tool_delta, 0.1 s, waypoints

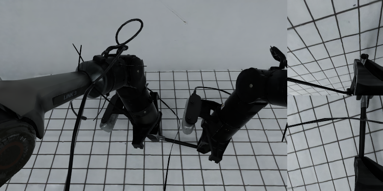R 126 513 289, -29 96 1, 27 7 96, 7. L 13 509 320, 28 96 -3, 28 -6 96, 10. Camera 570, -2 75 66, 100 3 0

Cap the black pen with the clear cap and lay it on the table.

R510501499500501499493 L479500504500499500490
